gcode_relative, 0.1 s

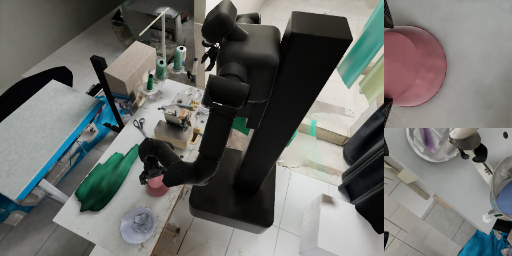R 258 -558 125, 47 27 -84, 49 -87 0, 95. L 294 354 49, 0 1 -100, -84 -55 -1, 89. Camera -22 780 1197, 16 -58 -80, -96 -26 0

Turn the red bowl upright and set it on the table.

T2 G91 G1 X1.9 Y2.1 Z1.4 A0.3 B-0.2 C0.1 S83.6
